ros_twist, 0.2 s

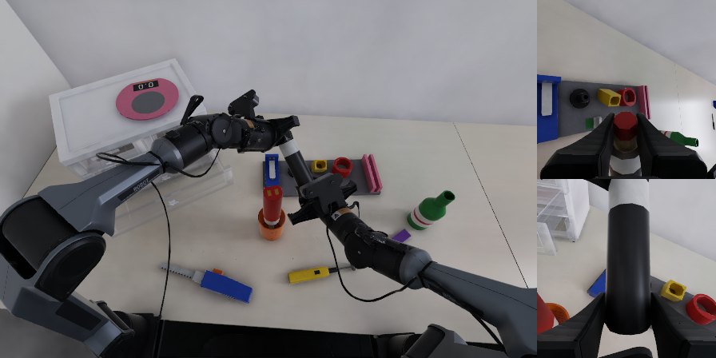R 325 -79 168, 80 40 -45, 50 -85 14, 41. L 415 -14 239, 52 -58 -63, -2 -75 66, 20. Camera 3 -2 709, 53 3 -85, 7 -100 1

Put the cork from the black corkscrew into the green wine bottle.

right_twist: {linear: {x: -0.006, y: 0.006, z: -0.008}, angular: {x: -0.02, y: 0.02, z: 0.03}}
right_gripper: {position: 0.000}
left_twist: {linear: {x: -0.001, y: 0.001, z: -0.001}, angular: {x: 0.01, y: -0.02, z: 0.01}}
left_gripper: {position: 0.000}
